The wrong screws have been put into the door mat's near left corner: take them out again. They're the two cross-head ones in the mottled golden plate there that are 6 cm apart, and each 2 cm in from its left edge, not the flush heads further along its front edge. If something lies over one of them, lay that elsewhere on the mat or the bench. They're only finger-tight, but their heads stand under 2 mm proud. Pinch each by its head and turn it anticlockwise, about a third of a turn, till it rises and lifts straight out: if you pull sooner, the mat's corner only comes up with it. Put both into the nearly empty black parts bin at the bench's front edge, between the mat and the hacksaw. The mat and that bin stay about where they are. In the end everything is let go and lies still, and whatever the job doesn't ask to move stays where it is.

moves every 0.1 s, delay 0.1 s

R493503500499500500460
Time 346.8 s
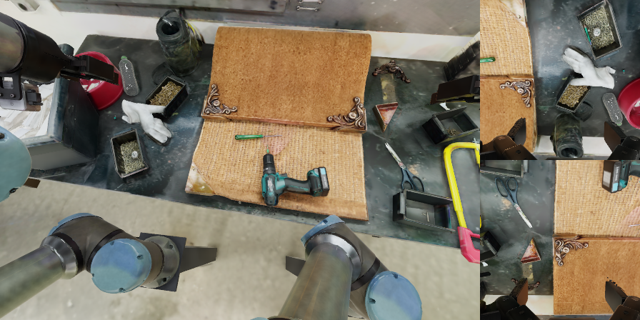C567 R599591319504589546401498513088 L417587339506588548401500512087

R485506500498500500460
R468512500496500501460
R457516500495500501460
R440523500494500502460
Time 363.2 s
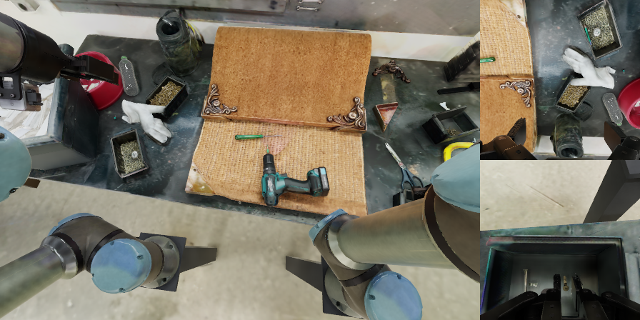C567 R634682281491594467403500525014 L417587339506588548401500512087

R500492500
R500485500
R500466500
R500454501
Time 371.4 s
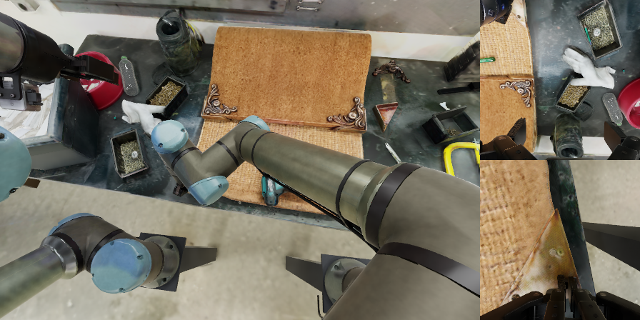C567 R447676302488599493470490405007 L417587339506588548401500512087

R501497500507441504494
R501497500506447504494
R501498500504469502494
R501499500501487501494
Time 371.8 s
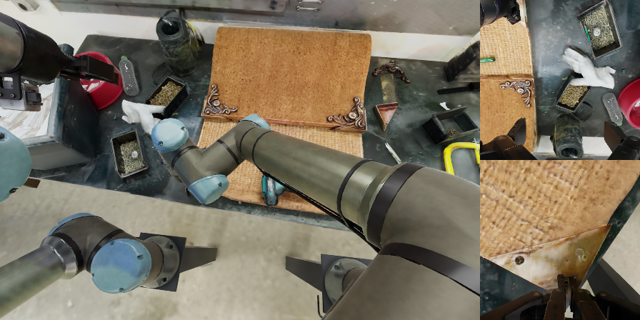C567 R447676303488599493540498408007 L417587339506588548401500512087

hold
hold
hold
hold
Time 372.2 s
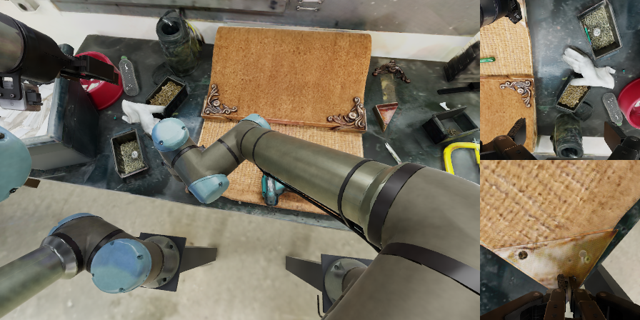C567 R447676303488599493545499411007 L417587339506588548401500512087

R500499500
R499498500
R500497501
R500496501
R500494501
R500492501
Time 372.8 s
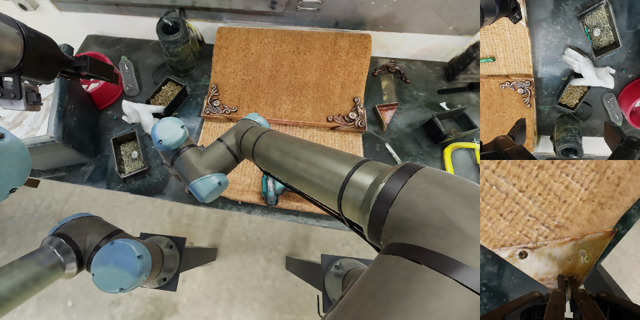C567 R447675303489599492545498411007 L417587339506588548401500512087

R500492501
R500493501
R500495501
R500496501
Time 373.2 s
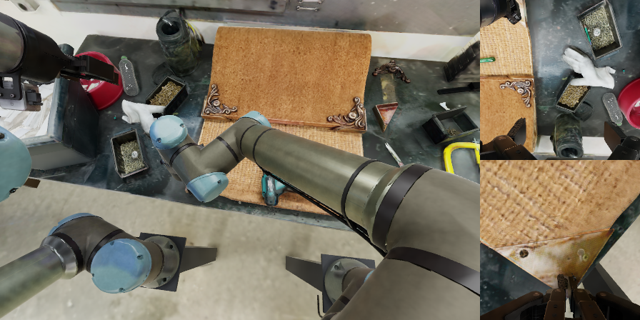C567 R447673303489599492545498411007 L417587339506588548401500512087

R500497501
R500497501
R500498501
hold
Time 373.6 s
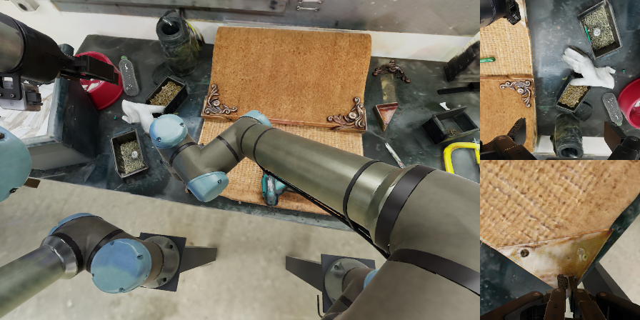C567 R447673303489599492545498411007 L417587339506588548401500512087

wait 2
R501492501
R501485501
R505468503
R508457504500501500494
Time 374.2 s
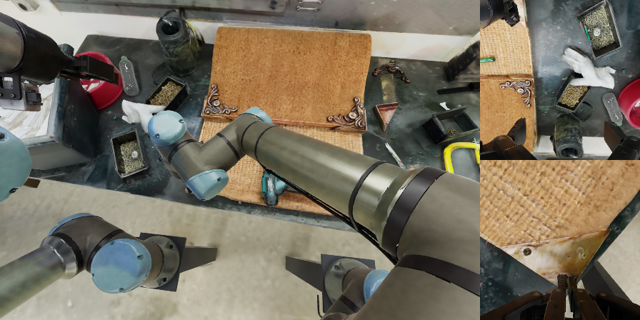C567 R448668303489599492545498411007 L417587339506588548401500512087

R523445511500506500494
R536443516500510500494
R555457524500516499494
R564472527500519499494
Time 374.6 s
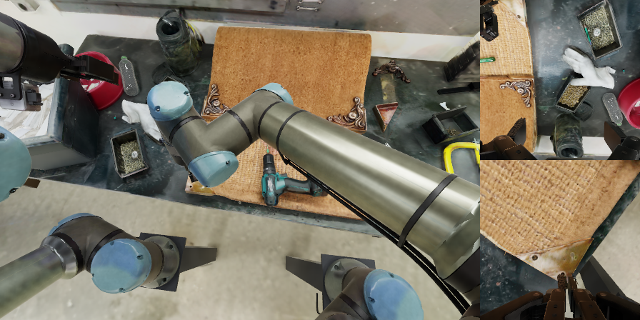C567 R457650307488599493538498407007 L417587339506588548401500512087

R573491529499523498494
R574496528499524498494
R576501525498525498494
R576501522499525498494
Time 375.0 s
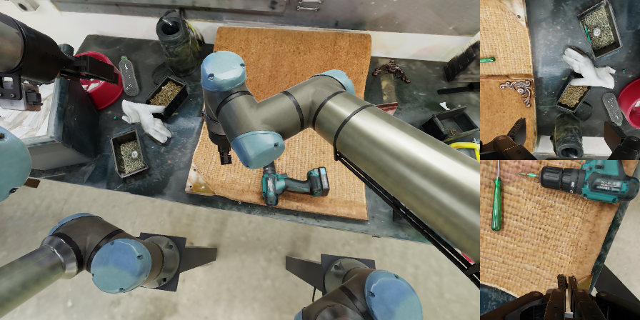C567 R482645318488599496511497401007 L417587339506588548401500512087

R578501516499525498494
R578501513499525498494
R580500506498526498494
R580501503498527498494
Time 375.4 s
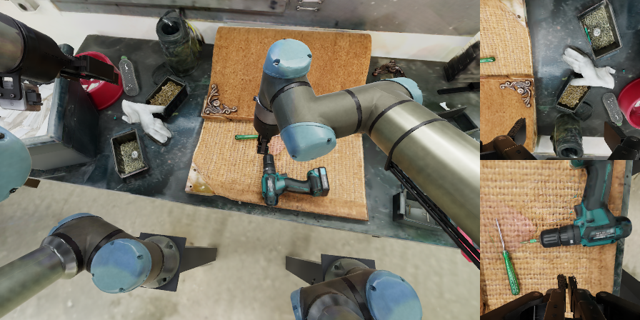C567 R514645324489599498475495403007 L417587339506588548401500512087

R580500496499527498494
R579501493499527498494
R579501490499527498494
R579501490498527498494
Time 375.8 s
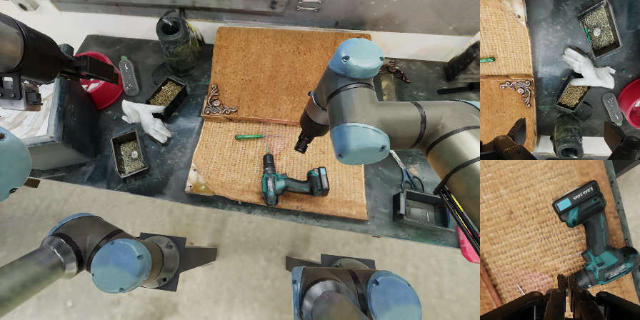C567 R542645322491600500444495417007 L417587339506588548401500512087

R579501489499527498494
R579500488499527499494
R578501485499527499494
R578501483498528499494
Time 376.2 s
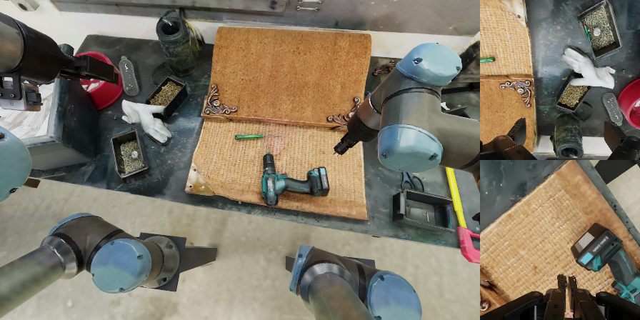C567 R567645318493600501422495437007 L417587339506588548401500512087

R576501477498527498494
R575501474498527498494
R573501467499526498494
R571501464499526498494
